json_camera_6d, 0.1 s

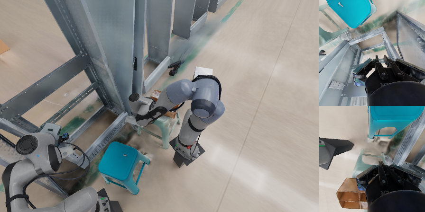R -146 128 1207, 2 53 84, -95 -25 18, 4. L -565 201 865, -26 18 95, -83 46 -32, 26. Camera 1208, 0 -54 -84
{"right": {"position": [-0.146, 0.128, 1.207], "rotation": [-0.308, 0.807, -0.503, -0.951, -0.249, 0.182], "gripper": 0.004}, "left": {"position": [-0.565, 0.201, 0.865], "rotation": [0.494, 0.869, -0.029, -0.829, 0.460, -0.319], "gripper": 0.026}}

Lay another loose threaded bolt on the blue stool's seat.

{"right": {"position": [-0.183, 0.153, 1.201], "rotation": [-0.326, 0.795, -0.511, -0.945, -0.271, 0.181], "gripper": 0.000}, "left": {"position": [-0.565, 0.201, 0.865], "rotation": [0.493, 0.869, -0.029, -0.829, 0.460, -0.318], "gripper": 0.026}}
